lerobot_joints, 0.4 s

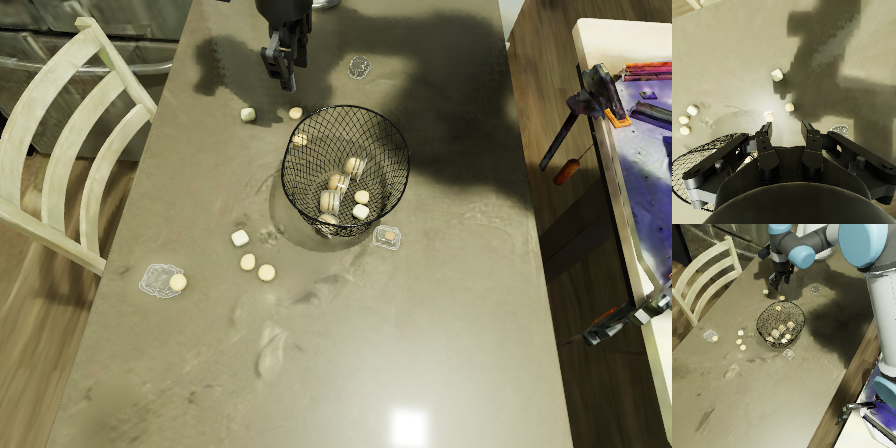R joints -205 -54 100 -134 -91 -13, 611 -137 118, -3 1 -100, -21 -98 0, 46. Camera 509 361 591, 3 -46 -89, -100 -9 1
{"j1.pos": -204.8, "j2.pos": -54.3, "j3.pos": 100.2, "j4.pos": -133.8, "j5.pos": -90.5, "j6.pos": -12.7, "grip.pos": 54}

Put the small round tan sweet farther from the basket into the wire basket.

{"j1.pos": -205.8, "j2.pos": -45.7, "j3.pos": 100.5, "j4.pos": -144.9, "j5.pos": -90.1, "j6.pos": -13.7, "grip.pos": 55}
